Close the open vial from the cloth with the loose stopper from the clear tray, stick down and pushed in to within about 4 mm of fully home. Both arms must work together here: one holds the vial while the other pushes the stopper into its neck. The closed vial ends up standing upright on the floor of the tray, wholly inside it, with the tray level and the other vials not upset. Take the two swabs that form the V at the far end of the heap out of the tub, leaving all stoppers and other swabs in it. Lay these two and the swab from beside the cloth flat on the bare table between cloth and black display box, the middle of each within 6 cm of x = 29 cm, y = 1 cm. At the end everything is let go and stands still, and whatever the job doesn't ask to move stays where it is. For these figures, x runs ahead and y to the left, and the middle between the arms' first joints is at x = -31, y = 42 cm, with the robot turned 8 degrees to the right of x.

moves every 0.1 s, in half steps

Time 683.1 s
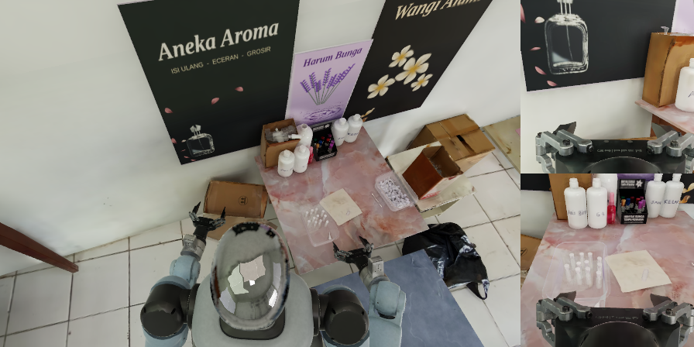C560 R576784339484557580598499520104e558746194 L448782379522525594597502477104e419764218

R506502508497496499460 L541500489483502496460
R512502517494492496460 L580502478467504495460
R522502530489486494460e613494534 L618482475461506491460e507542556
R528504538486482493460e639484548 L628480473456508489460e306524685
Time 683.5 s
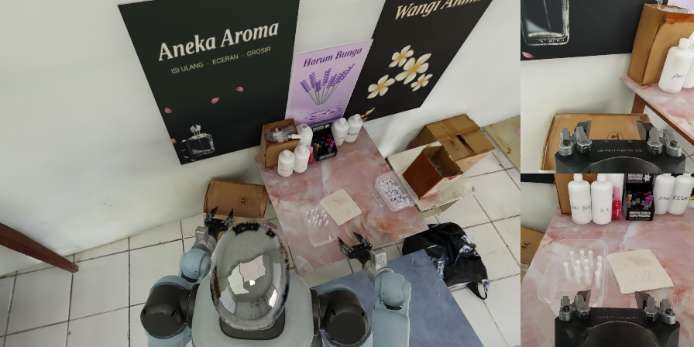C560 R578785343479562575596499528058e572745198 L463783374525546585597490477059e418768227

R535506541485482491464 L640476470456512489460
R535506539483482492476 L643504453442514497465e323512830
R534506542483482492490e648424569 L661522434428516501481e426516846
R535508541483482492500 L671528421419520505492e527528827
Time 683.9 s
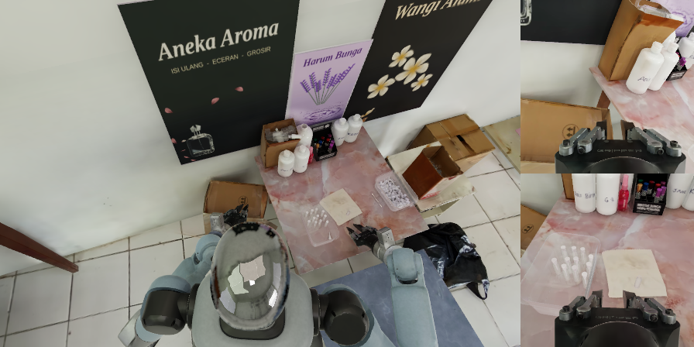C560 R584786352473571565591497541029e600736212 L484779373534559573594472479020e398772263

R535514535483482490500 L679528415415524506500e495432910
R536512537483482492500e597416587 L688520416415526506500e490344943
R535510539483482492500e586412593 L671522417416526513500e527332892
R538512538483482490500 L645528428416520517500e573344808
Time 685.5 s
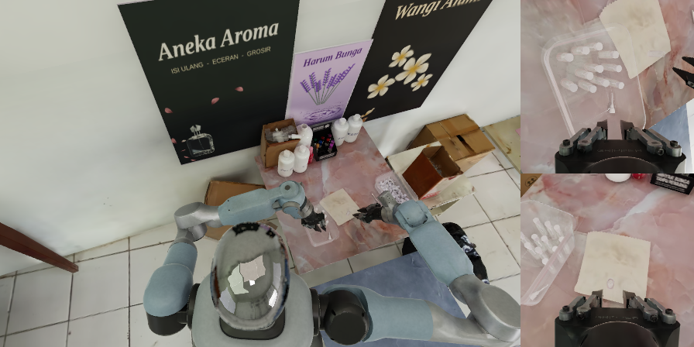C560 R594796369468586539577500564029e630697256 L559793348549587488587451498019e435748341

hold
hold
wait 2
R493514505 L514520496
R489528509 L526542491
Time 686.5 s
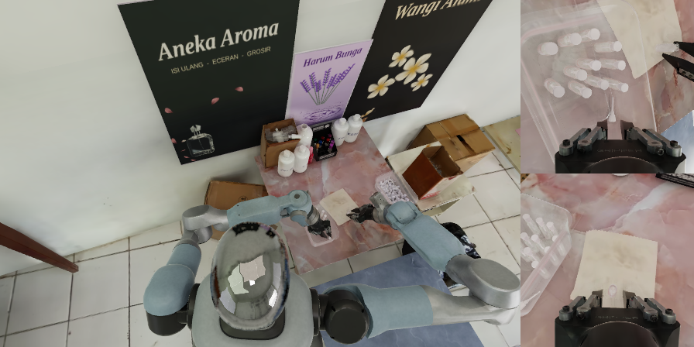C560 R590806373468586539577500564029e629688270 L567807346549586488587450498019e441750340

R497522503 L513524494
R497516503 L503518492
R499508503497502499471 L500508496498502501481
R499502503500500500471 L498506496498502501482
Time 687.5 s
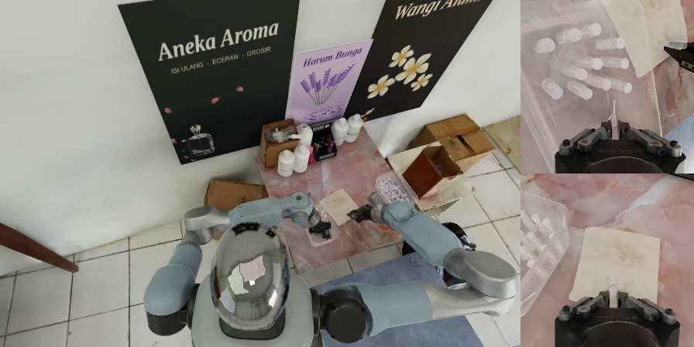C560 R590807373469587538578501563011e629687273 L567809345548586487587451498009e441750339

R495452502 L470438511
R490436502 L456410519
R485432506 L453404523
R485440505 L457410517
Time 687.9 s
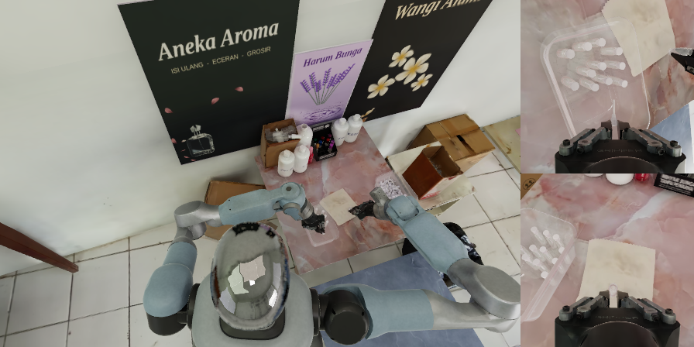C560 R589796373469587538578501563011e630690265 L558794347548587486587451498009e434746342

R489464505 L476446510
R493486505 L495476509e494484511
L502494499e501490506
L501496502
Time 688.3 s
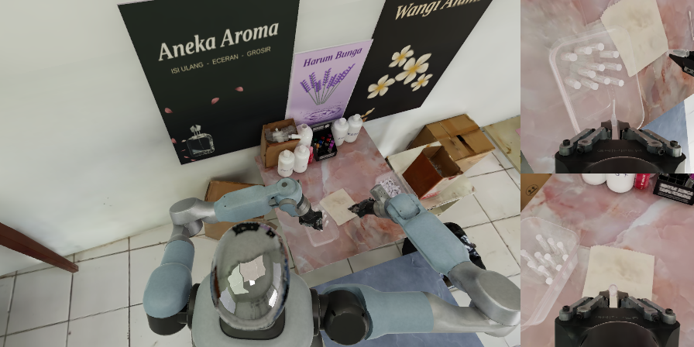C560 R588793373468587538578500563011e630691263 L556790348549586487587451498009e432744344

L501496502
L501496502
L501496502
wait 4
R487494495517492499490 L501488497493494494492
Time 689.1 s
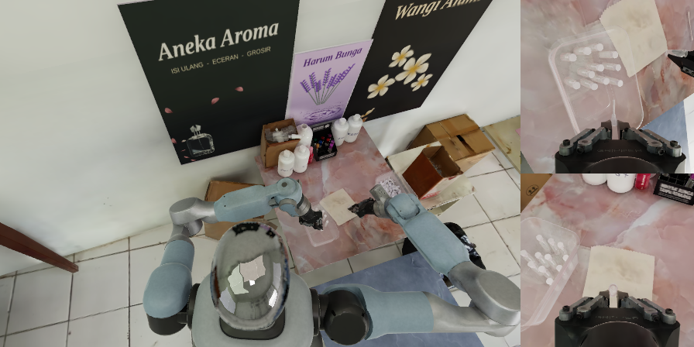C560 R588793373469586540577498564011e629693261 L557789348550586487586450499009e431744343

R472488490534484498490 L500478496486488489492
R453484483543480503490 L499470492481482482492
R448478486549476503490 L501464487478478479492
R451480482550476500490 L501462487477478477492
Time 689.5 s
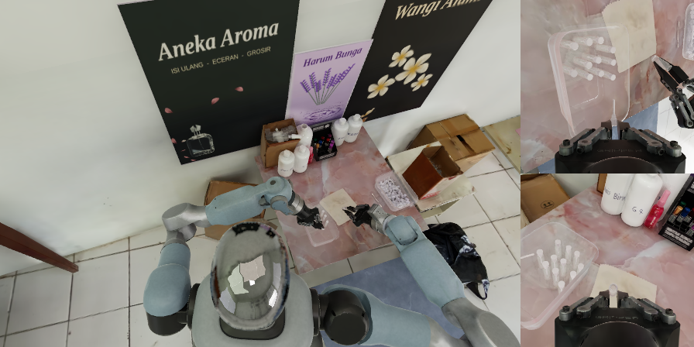C560 R580790371461570560566475571011e626709241 L557782347562577484578440517009e425749339

R452482480548476501490 L501460487477478477492
R454482481548476501490 L499462487477478477492e480568434
R455488478548478499490 L500460485478478475492e490576422
R455490476548478499490 L503462481475478474492
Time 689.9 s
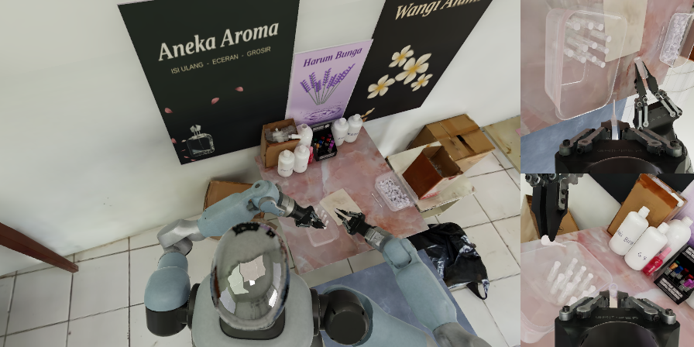C560 R570785368449545574553448568011e620717229 L557774345577562484563433539009e421760327

R455490478548476501490 L501462487476478475492
R456492480538482501490 L505474498479480481492e511558425
R454494481526488500490 L512484503481482482492e529562422
R454490485515494500490 L519498505485490487492
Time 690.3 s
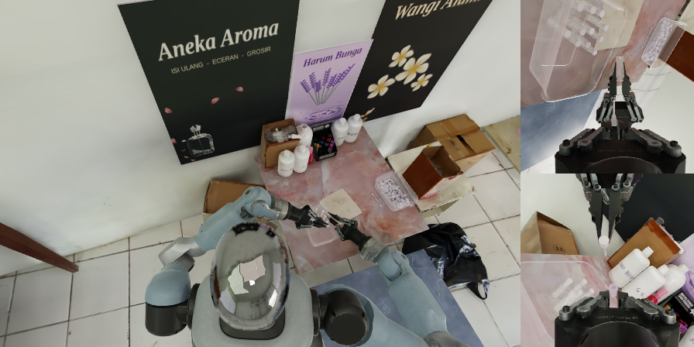C560 R560783364440527576545432559011e616724225 L559769345586549487548431555009e422770315

R460492489505498502490e482520484 L516514513494496496492
R478496494 L515516515e529514485
R492498497 L512516512e528514484
L507508506
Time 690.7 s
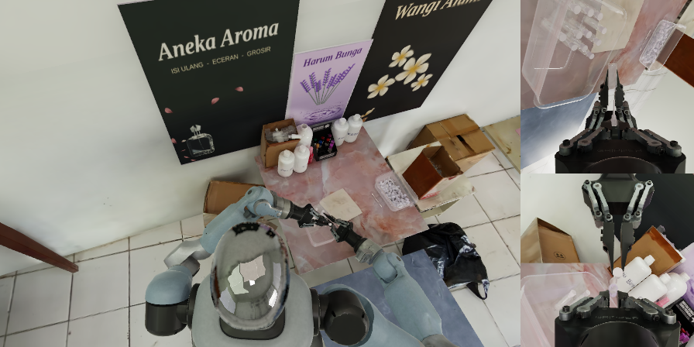C560 R556782363440525576545432558011e614726224 L561771347587548487546432556009e426772312

L502506504
hold
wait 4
L499506503
L496510506
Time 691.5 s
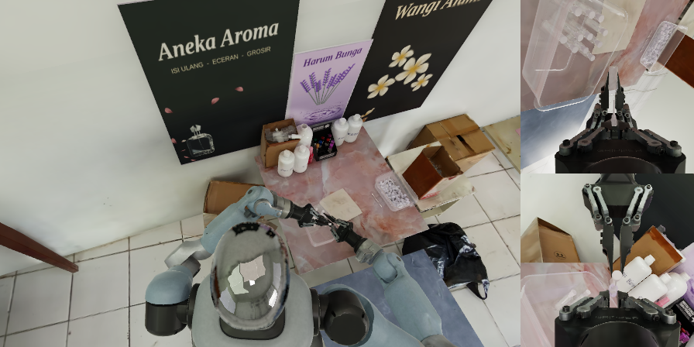C560 R556782363440525576545432558011e614726224 L561772348587548487546432557009e426772312

L496512511
L495510513
L497508512
L497508512e506506493
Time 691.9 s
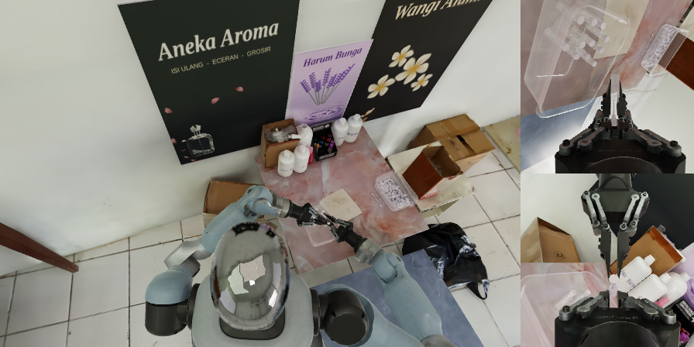C560 R556782363440525576545432558011e614726224 L561774350587548487547432557009e426772312

L497506514e506506493
L498506510
L498508510
L496508511
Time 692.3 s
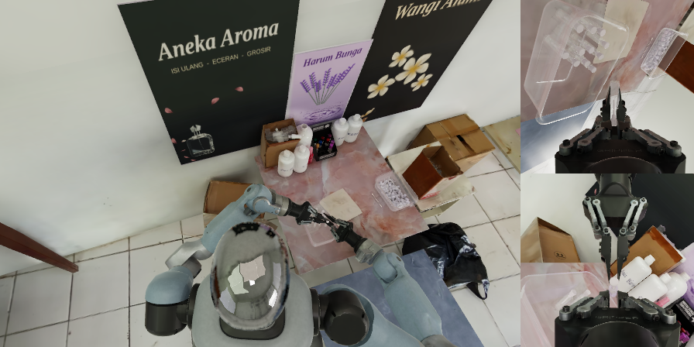C560 R556782363440525576545432558011e614726224 L560775352587548487547432557009e427773312

L497506512
L497506512
L497506514
L497506512
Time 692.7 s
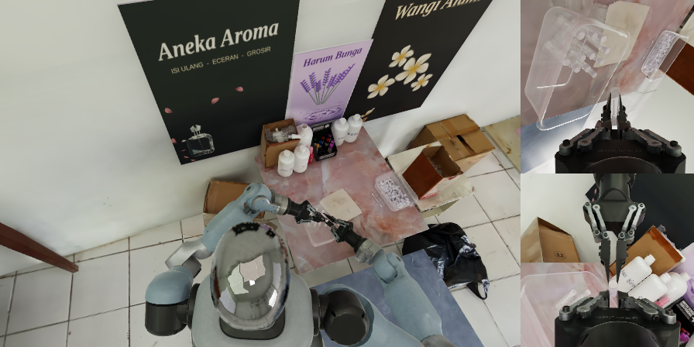C560 R556782363440525576545432558011e614726224 L560777353587548487546432557009e427773312

L497504512
L497504508
L498500505
L497500503
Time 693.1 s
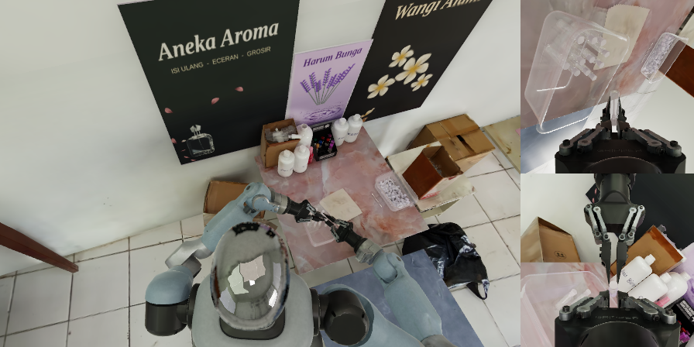C560 R556782363440525576545432558011e614726224 L560777354587548487546432557009e427772312

L499500503
L499500503
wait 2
L499500503500500500516
L499500503500500500516
L499500503500500500513
L500498500500500500505
